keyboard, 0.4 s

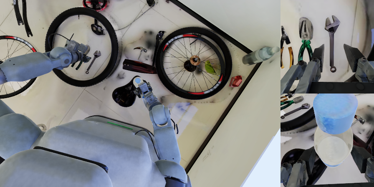R -6 1005 116, -35 71 61, 87 1 50, 60. L -344 1079 299, 15 95 27, 87 0 -49, 37. Camera 1204, 1 100 5, 100 -1 0

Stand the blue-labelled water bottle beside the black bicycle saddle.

R> a56 f2 w16 q15 x41
